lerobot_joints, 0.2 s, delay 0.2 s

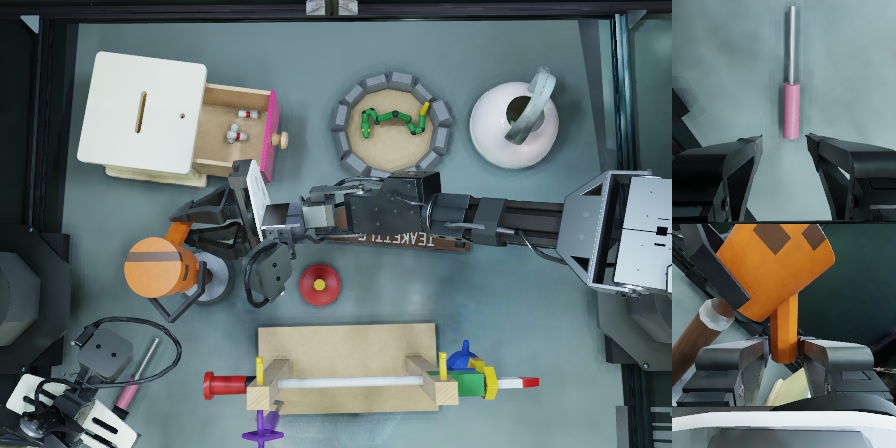R joints -14 33 7 150 37 158, 86 179 148, -8 99 -12, 71 14 69, 21. L joints -39 -14 51 0 52 -102, -144 301 61, -1 0 -100, -46 -89 1, 34. Camera 2 -8 858, 12 0 -99, -1 -100 0
{"right_j1.pos": -13.8, "right_j2.pos": 32.8, "right_j3.pos": 7.2, "right_j4.pos": 150.4, "right_j5.pos": 36.9, "right_j6.pos": 157.6, "right_grip.pos": 34, "left_j1.pos": -38.9, "left_j2.pos": -13.8, "left_j3.pos": 51.4, "left_j4.pos": -0.3, "left_j5.pos": 51.6, "left_j6.pos": -102.0, "left_grip.pos": 54}

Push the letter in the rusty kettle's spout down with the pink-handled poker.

{"right_j1.pos": -13.4, "right_j2.pos": 37.4, "right_j3.pos": 8.1, "right_j4.pos": 155.0, "right_j5.pos": 41.9, "right_j6.pos": 152.5, "right_grip.pos": 0, "left_j1.pos": -38.9, "left_j2.pos": -13.8, "left_j3.pos": 51.4, "left_j4.pos": -0.3, "left_j5.pos": 51.6, "left_j6.pos": -102.0, "left_grip.pos": 54}
